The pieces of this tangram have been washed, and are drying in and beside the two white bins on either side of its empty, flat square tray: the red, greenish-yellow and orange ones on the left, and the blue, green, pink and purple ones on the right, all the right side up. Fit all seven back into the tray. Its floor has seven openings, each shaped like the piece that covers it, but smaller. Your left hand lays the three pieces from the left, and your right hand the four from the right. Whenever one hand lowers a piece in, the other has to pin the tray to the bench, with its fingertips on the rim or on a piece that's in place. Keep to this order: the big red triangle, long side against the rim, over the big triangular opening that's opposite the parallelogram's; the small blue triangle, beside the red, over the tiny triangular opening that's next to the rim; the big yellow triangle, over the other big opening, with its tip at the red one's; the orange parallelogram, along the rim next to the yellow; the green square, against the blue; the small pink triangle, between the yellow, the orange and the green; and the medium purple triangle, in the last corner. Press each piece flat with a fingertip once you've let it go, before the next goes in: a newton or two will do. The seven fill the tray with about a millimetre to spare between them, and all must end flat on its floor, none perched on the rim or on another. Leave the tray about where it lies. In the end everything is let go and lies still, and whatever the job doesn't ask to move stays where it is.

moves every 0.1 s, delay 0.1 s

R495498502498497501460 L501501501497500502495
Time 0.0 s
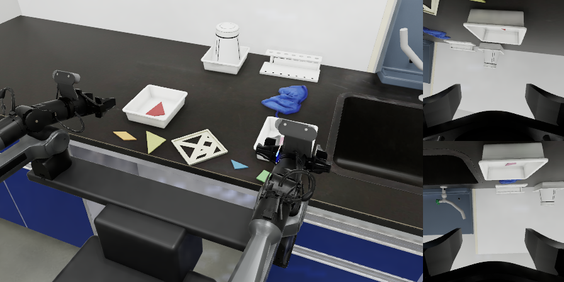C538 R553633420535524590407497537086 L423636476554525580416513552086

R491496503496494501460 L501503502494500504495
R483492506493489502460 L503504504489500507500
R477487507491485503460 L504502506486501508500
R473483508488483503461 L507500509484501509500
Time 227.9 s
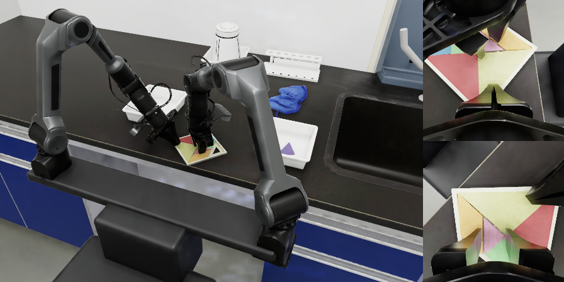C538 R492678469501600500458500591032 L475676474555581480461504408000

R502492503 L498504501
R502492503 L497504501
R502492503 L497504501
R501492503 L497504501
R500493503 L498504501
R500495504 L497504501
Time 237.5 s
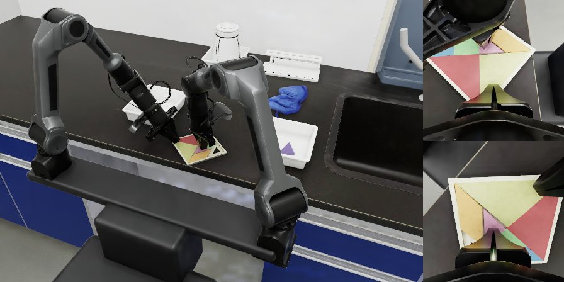C538 R495678471508600504459500591000 L475674474555581481462504408000

hold
L500502500
L501503500
L501505500
L501506500
L501505500
L501504499
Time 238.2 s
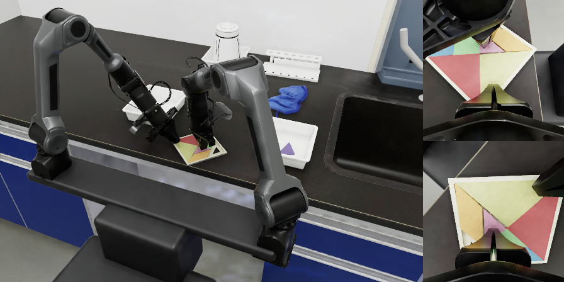C538 R495678471508600504459500591000 L475675474555581481462505408000

L501504499
L501504499
L500504499
L499504499
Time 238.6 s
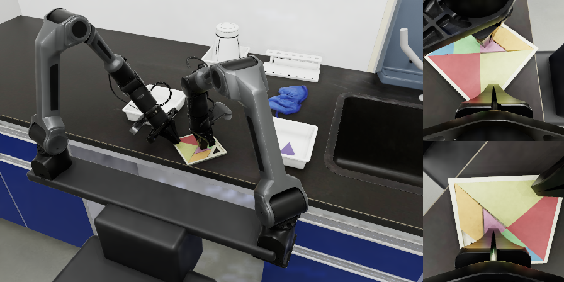C538 R495678471508600504459500591000 L475676474555581481462505408000

L499504499
L498505499
L498505499
L498505499
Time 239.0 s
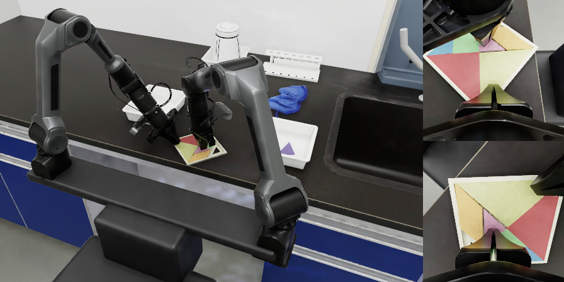C538 R495678471508600504459500591000 L475676474555581481462505408000

L498504499
L498505499
L498505499
L498505499
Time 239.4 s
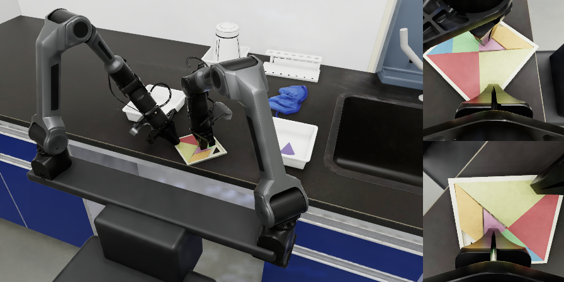C538 R495678471508600504459500591000 L475676474555581482462505408000

L498505499
L498505499
L498505499
L498505499
L498504499
L498504499
R498495504502499501500 L498504499
R496489508504499502500 L498504500
R497486508503499501500 L498504499
R497483507503500501500 L498504499
R497484507503500501500 L498504500
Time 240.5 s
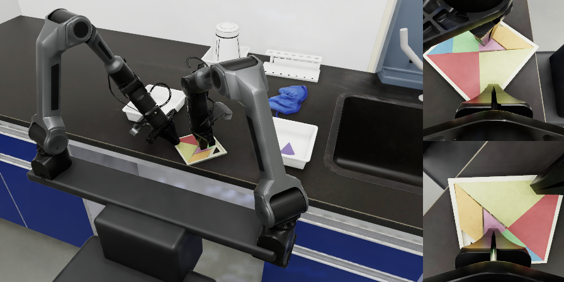C538 R495678471508600504459500591000 L475676474556581481462505408000

R498485507503500501500 L498504500
R502486506502492502500 L498504499
R505487504501485502500 L498504499
R507488502500479502500 L498504499
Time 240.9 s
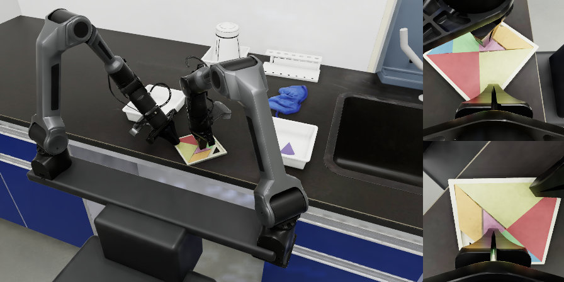C538 R494678471508600504454500589000 L475676474556581481462505408000

R509488501500478503500 L498504499
R510489502501478503500 L498504499
R511490502501478503500 L498504499
R510490502501478503500 L498504499
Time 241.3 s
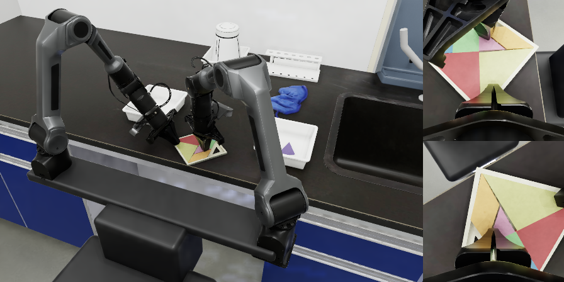C538 R497678469506600502436503577000 L475676474556581481462505408000

R510491501500478503500 L498504499
R510492501500478503500 L498504499
R511492500500478503500 L498504500
R511493500500478503500 L498504499
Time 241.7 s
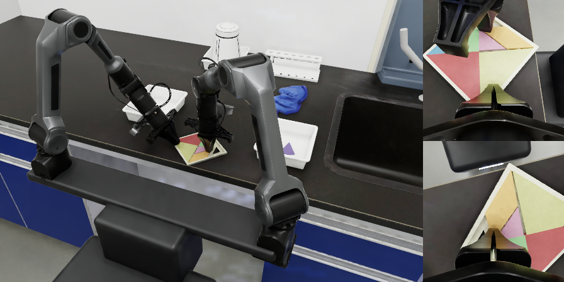C538 R500678467504600500416503555000 L475676474556581481462505408000

R510493500499480503500 L498504499
R508493501500485503500 L498504499
R505495502500492502500 L498504499
R503496503501498502500 L498504499
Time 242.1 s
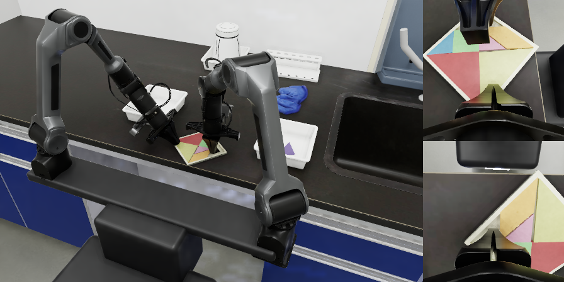C538 R503679466502600498406502534000 L475676474556581481462505408000

R501495505502501502500 L498504500
R501496505502502502500 L498504500
R500497505502502502500 L498504499
R501497505502502502500 L498504499
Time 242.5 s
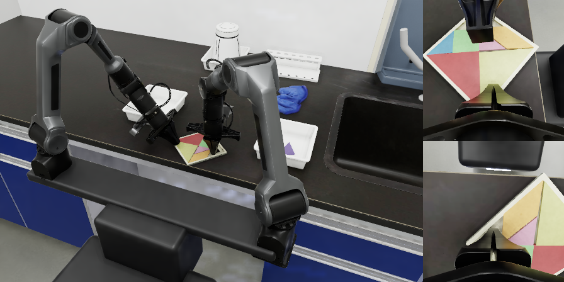C538 R503679466502600498405502533000 L475676474556581481462505408000

R501497505502502502500 L498504499
R501498505502502502500 L498504499
R501498505502502502500 L498504499
R501498505502502502500 L498504499
R501498505502502502500 L498504500
R501498505502502502500 L498504500
R501498505502502502500 L498504499
R501498505502502502500 L498504499
R501498505502502502500 L498504499
R501498505502502502500 L498504499
R501497505502502502500 L498504500
R501496505502502502500 L498504499
R501495505502502502500 L498504499
R501495505502502502500 L498504499
R501495505502502502500 L498504499
R501495505502502502500 L498504499
R501495505501502502500 L498504500
R501496504 L498504500
R500496504 L498504499
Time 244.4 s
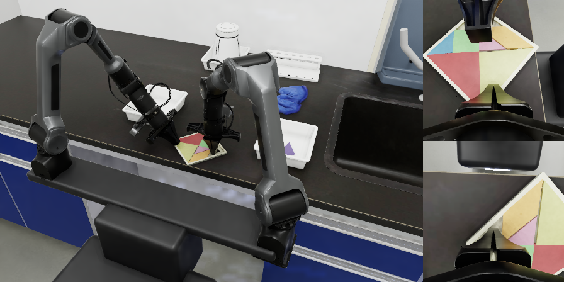C538 R503679466501600498406502533000 L475676474556581481462505408000

R500496504 L498504499
R499496502 L498504499
R498496502 L498504499
R498497502 L498504499
R498497502 L498504499
R498497502 L498504499
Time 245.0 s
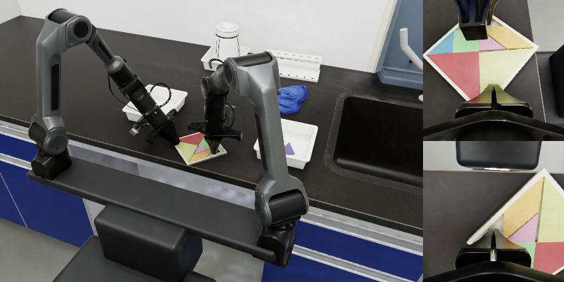C538 R504679467500600499406501535000 L475676474556581481462505408000

R499498501 L498504499
L498504499
L498504499
L498504500
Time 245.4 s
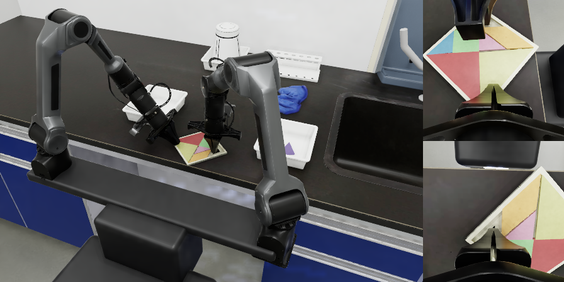C538 R503678467500600500406500535000 L475676474556581481462505408000

R498501500 L498504499
R497502500 L498504499
R496502500 L498504499
R495502500 L498504499
R495502499 L498504499
R495503499 L498504499
R495504498 L498504500
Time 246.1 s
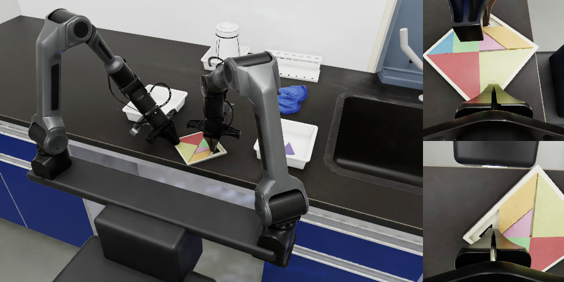C538 R502678468500600501406499534000 L475676474556581481462505408000

R495504498 L498504499
R497505498 L498504499
R498505498 L498504499
R499505497 L498504499
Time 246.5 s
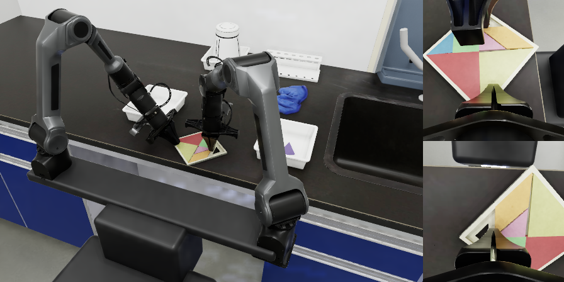C538 R501678469499600501406499534000 L475676474556581481462505408000

R499505497 L498504499
R502505496 L498504500
R505503496 L498504499
R504500497 L498504499
R503498497 L498504499
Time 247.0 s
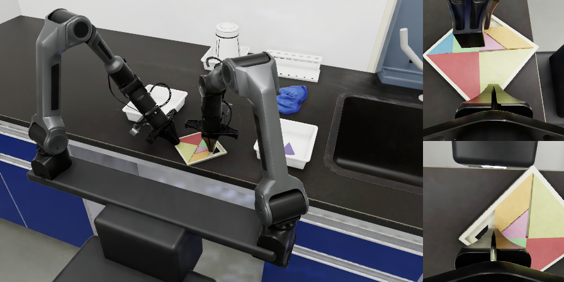C538 R501678468499600501406499534000 L475676474556581481462505408000

R503495497 L498504499
R503493497 L498504500
R502493498 L498504499
R502495499 L498504499
R502496500 L498504499
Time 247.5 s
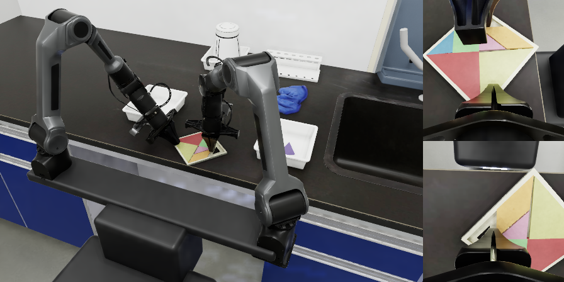C538 R502677468500600500406500534000 L475676474556581481462505408000

R502496500 L498504499
R502496500 L498504499
R502496500 L498504499
R502497500 L498504499
L498504500
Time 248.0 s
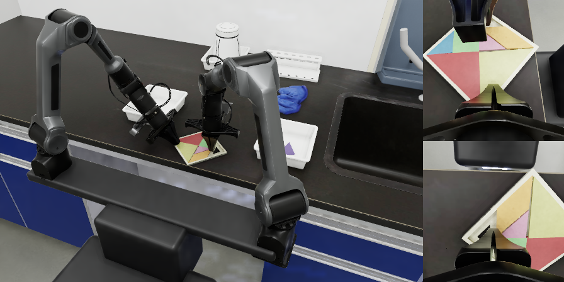C538 R502677468500600500406500534000 L475676474556581481462505408000

L498504499
L498504499
L498504499
L498504499
R501502497 L498504499
R502502494 L498504499
R502504495 L498504499
R501506496 L498504499
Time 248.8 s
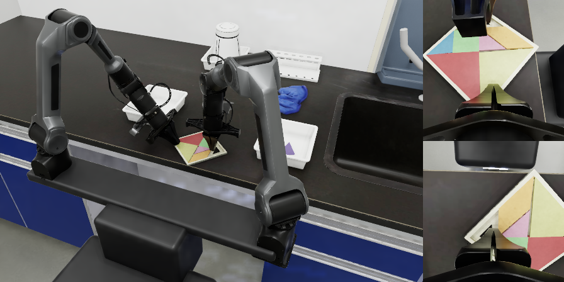C538 R502676467500600499406500535000 L475676474556581481462505408000

R500507498 L498504499
R500508499 L498504499
R500508499 L498504499
R500508499 L498504499
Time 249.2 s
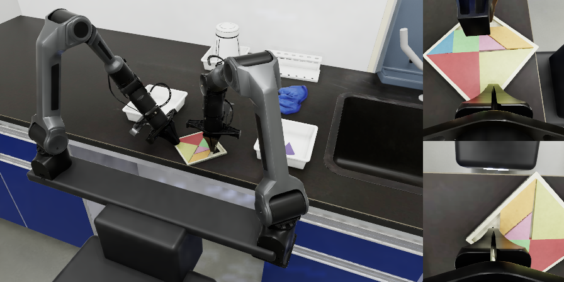C538 R502676466500600499406500535000 L475676474556581481462505408000

R500509498 L498504499
R500509498 L498504499
R500509498 L498504499
R500509498 L498504499
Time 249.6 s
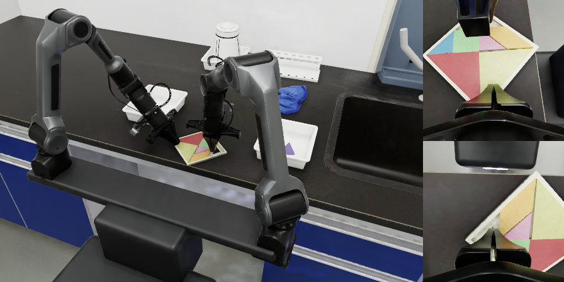C538 R502677467500600500406500535000 L475676474556581481462505408000

R500508498 L498504500
R500507498 L498504499
R500504499 L498504499
L498504499
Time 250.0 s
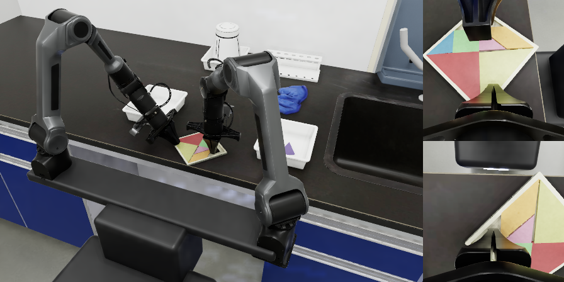C538 R503679466500600499406500535000 L475676474556581481462505408000

L498504499
L498504499
L498504499
R498500500 L498504499
R497500500 L498504499
R496500500 L498504499
R496499501 L498504499
R495498502 L498504499
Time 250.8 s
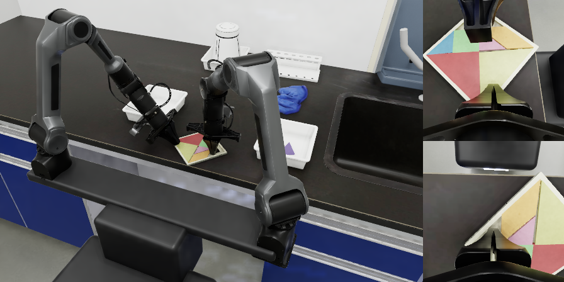C538 R503679466500600499406500535000 L475676474556581481462505408000

R494499502 L498504499
R493499502 L498504499
R493499502 L498504499
R495499502 L498504499
R496499502 L498504499
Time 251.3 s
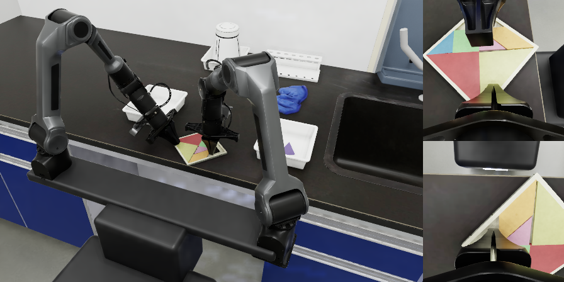C538 R501679466500600499406500535000 L475676474556581481462505408000

R497498502 L498504499
R497498502 L498504499
R497499502 L498504499
R497499502 L498504500
R498499501 L498504499
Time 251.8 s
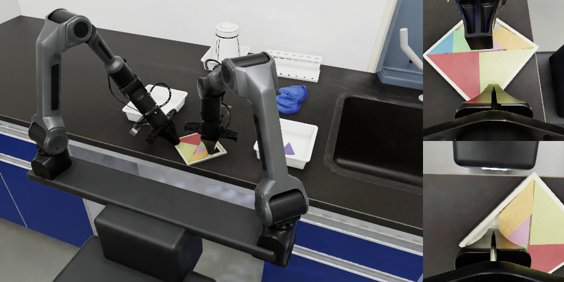C538 R501679467500600500406500535000 L475676474556581481462505408000

L498504499
L498504499
L498504499
R501498500 L498504499
R502498500 L498504499
R503496499 L498504499
R504494499 L498504500
R503490499 L498504499
R503485499 L498504499
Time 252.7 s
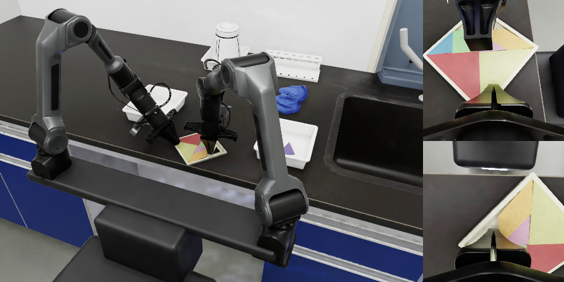C538 R501679467500600500406500535000 L475676474556581481462505408000

R503486500 L498504499
R502489501 L498504499
R502493501 L498504499
R502495500 L498504499
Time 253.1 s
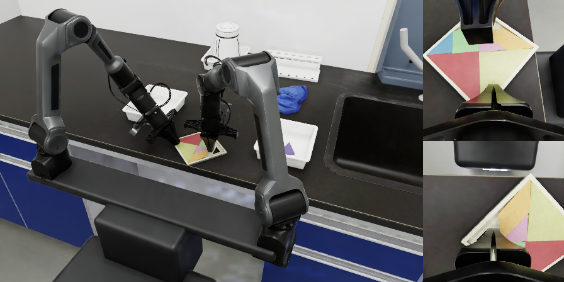C538 R501677466500600499406500535000 L475676474556581481462505408000

R502495501 L498504500
R502495501 L498504500
R502496500 L498504499
R502497500 L498504499
L498504499
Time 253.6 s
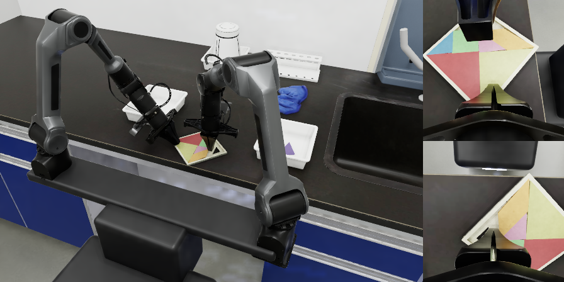C538 R501675467500600500406500535000 L475676474556581481462505408000

L498504499
L498504499
L498504499
L498504499
L498504499
L498504499
R508496499501501501540 L498504499
R515491498502502501540 L498504499
R528483498504505502540 L498504500
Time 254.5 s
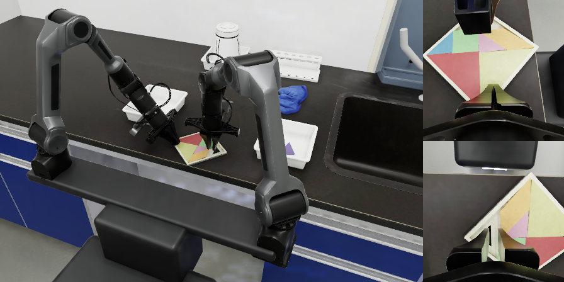C538 R502674466500600500406500535022 L475676474556581481462505408000

R537477498505507502530 L498504499
R541478498505508502516 L498504499
R540480499506508503505 L498504499
R536484499505508503500 L498504499
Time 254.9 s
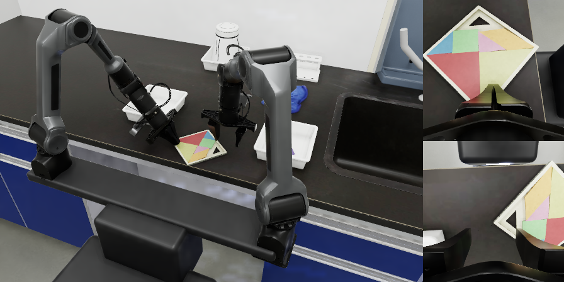C538 R515666465499600504409497542061 L475676474556581481462505408000

R536488501505508502500 L498504499
R537492502505509502500 L498504500
R537494502504509501500 L498504499
R538499503503509501500 L498504499
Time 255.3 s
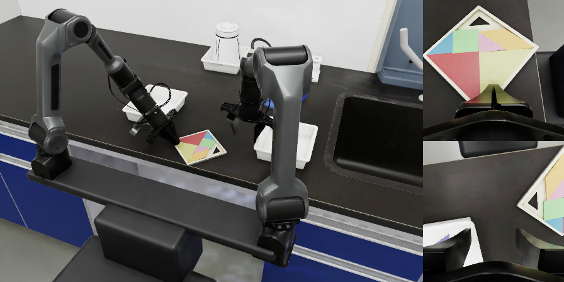C538 R528661464498600509414494550061 L475676474556581481462505408000

R540503504502509501500 L498504499
R539506504501509501500 L498504499
R539512505500508501500 L498504499
R538517506498507500500 L498504499
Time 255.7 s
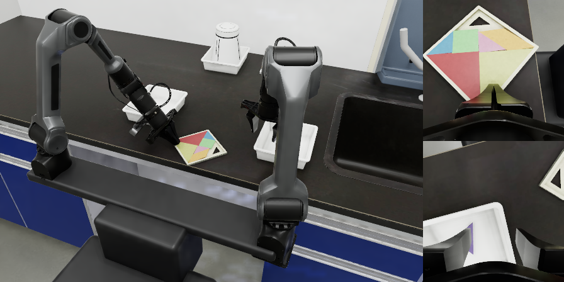C538 R540660464498599510419493558061 L475676474556581481462505408000

R536521508497506500500 L498504499
R531524510497504500500 L498504499
R525524510497501500500 L498504499
R519523509497500499500 L498504499
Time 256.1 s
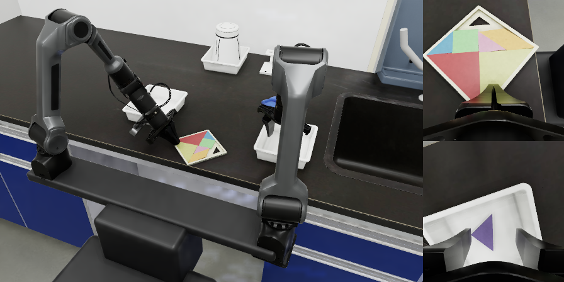C538 R552665464499600506423495564061 L475676474556581481462505408000

R515520509 L498504499
R513517508499499499500 L498504499
R511514508 L498504499
R509512507499499499500 L498504499
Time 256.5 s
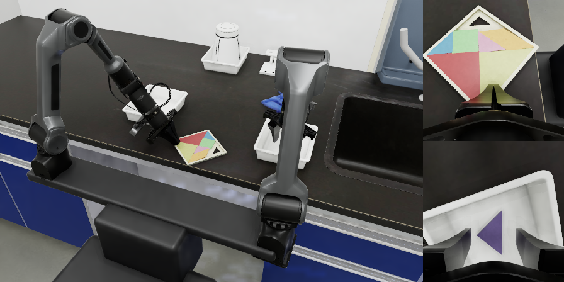C538 R557671464499600502423498564061 L475676474556581481462505408000

R508512507 L498504499
R508512507 L498504499
R508512506499499499500 L498504499
R508511506 L498504499
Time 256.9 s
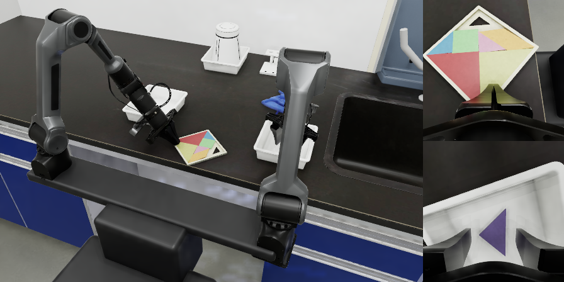C538 R559673465499600500423499564061 L475676474556581481462505408000

R506508506 L498504499
R504506505 L498504499
R503505505 L498504499
R502504505 L498504499
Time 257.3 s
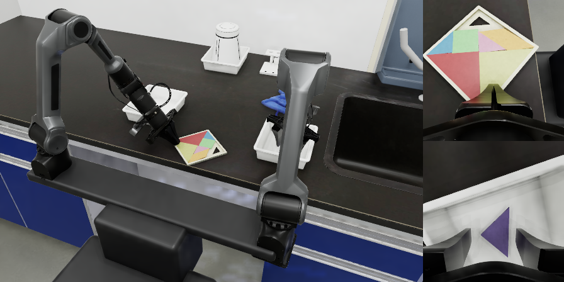C538 R560675465499600499423500564061 L475676474556581481462505408000

R502504505 L498504499
R502503504 L498504499
R501502503 L498504499
L498504500
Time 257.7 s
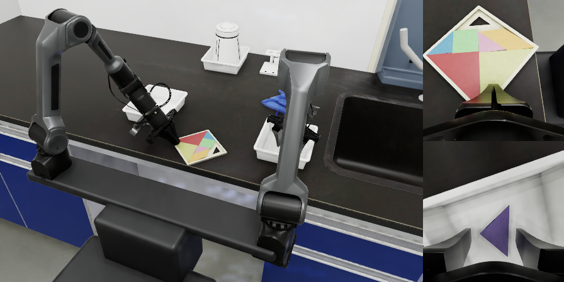C538 R561676466499600500423500563061 L475676474556581481462505408000

L498504499
L498504499
L498504499
R500501500 L498504499
R500503500 L498504499
R500504500 L498504499
R499505499 L498504499
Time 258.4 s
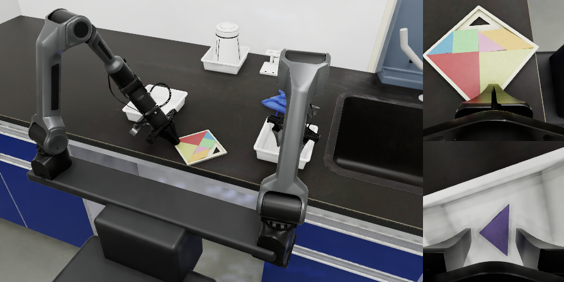C538 R561676467500600500423500563061 L475676474556581481462505408000

R499505499 L498504499
R499505498 L498504499
R499505497 L498504499
R499505497 L498504499
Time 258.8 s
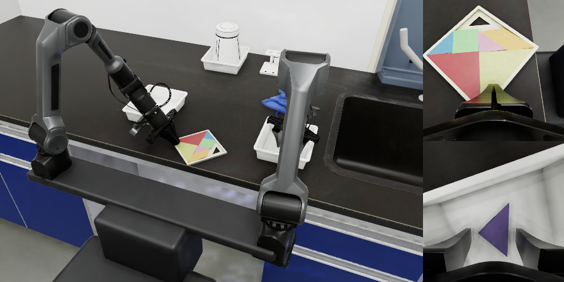C538 R561677467500600501423499563061 L475676474556581481462505408000

R499505496 L498504499
R498506496 L498504499
R498506496 L498504499
R498506496 L498504499
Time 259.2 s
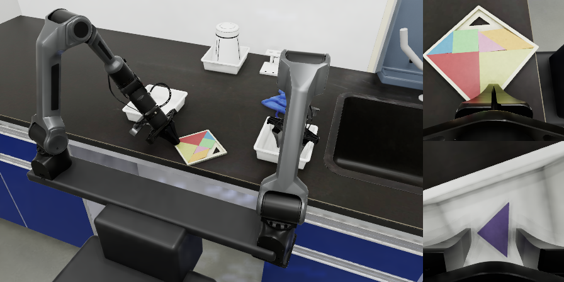C538 R561678468500600501423499563061 L475676474556581481462505408000

R498505495 L498504499
R498504495 L498504499
R498504495 L498504499
R498504495 L498504499
R498504495 L498504499
R498504495 L498504499
R498503495 L498504500
R498503495 L498504499
R498504495498500501495 L498504499
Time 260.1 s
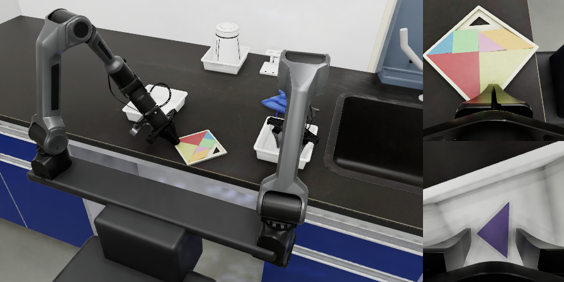C538 R561679468500600502423499563061 L475676474556581481462505408000

R498503495498500501495 L498504499
R498503496498500500493 L498504499
R499503496498500500493 L498504499
R499502497499500501493 L498504499
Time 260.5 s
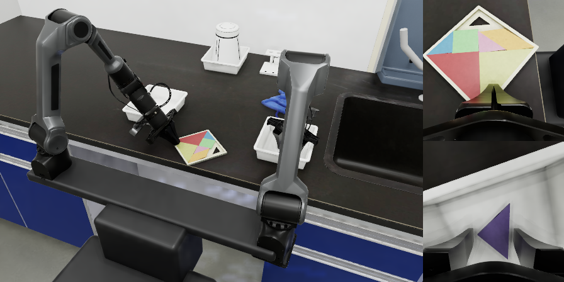C538 R561679467500600501422499563053 L475676474556581481462505408000

R498502498499500501493 L498504499
R498502498499500501493 L498504499
R497502499499500501493 L498504499
R497502499499500501493 L498504500
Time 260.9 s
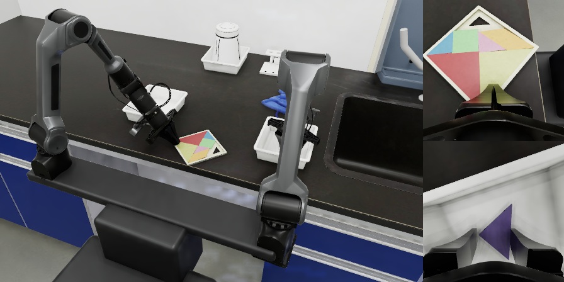C538 R562679467500600501422500563043 L475676474556581481462505408000

R496501499499500501493 L498504499
R497501500500500501493 L498504499
R497501500500500501495 L498504499
R497502499500500501495 L498504499
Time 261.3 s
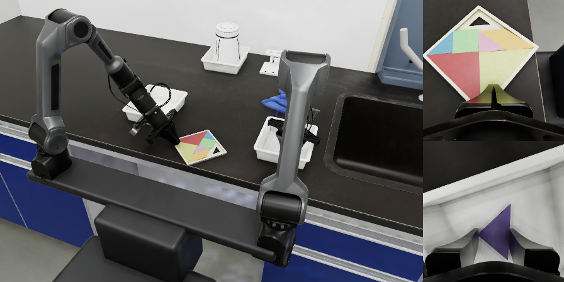C538 R562679467501600501422500563040 L475676474556581481462505408000

R498501499499500501506 L498504499
R498501499 L498504499
R498501499 L498504499
R498501500 L498504499
R498501500 L498504499
L498504499
R498501500 L498504499
L498504499
R500497503501500500500 L498504499
R502492505502500500500 L498504499
R501486505 L498504499
R501481505 L498504499
R493474506504501500500 L498504499
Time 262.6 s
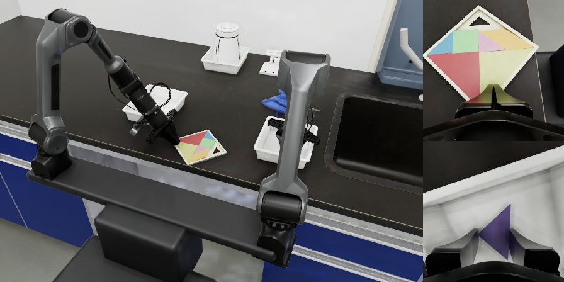C538 R562679467500600501422500563040 L475676474556581481462505408000

R487467508506501500500 L498504499
R475457509510500500500 L498504499
R463452506510499501500 L498504499
R458457503509497501500 L498504499
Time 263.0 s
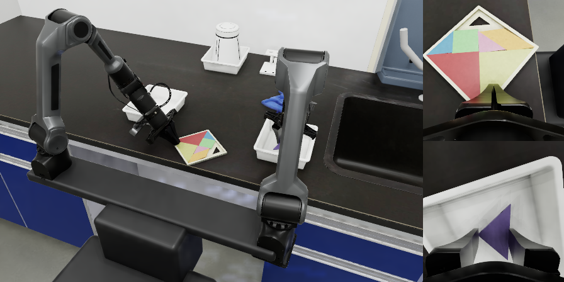C538 R557671467500600505422497562040 L475676474556581481462505408000

R457465503508496501500 L498504499
R458472502507495501500 L498504499
R471479502505497500500 L498504499
R470485503503496500500 L498504499
